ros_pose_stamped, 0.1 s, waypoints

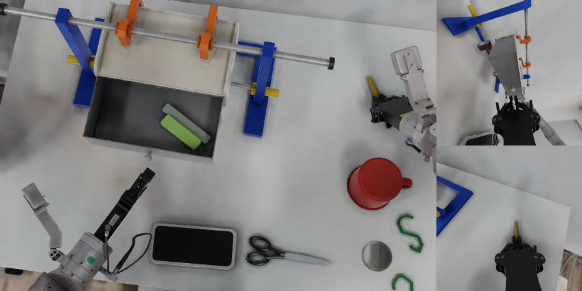R 552 -264 14, 58 28 -77, 44 -90 1, 7. L 311 162 138, 89 -44 -8, 0 -18 98, 6. Camera 129 14 1100, 25 3 -97, 13 -99 0
right_pose: {position: {x: 0.5517, y: -0.2637, z: 0.0142}, orientation: {x: -0.916, y: -0.213, z: -0.332, w: 0.074}}
right_gripper: {position: 0.0069}
left_pose: {position: {x: 0.3112, y: 0.1623, z: 0.1377}, orientation: {x: 0.652, y: 0.335, z: 0.403, w: 0.548}}
left_gripper: {position: 0.0061}

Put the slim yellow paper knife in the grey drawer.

right_pose: {position: {x: 0.5524, y: -0.2627, z: 0.0164}, orientation: {x: -0.917, y: -0.210, z: -0.332, w: 0.073}}
right_gripper: {position: 0.0000}
left_pose: {position: {x: 0.3116, y: 0.1624, z: 0.1383}, orientation: {x: 0.655, y: 0.329, z: 0.400, w: 0.550}}
left_gripper: {position: 0.0055}
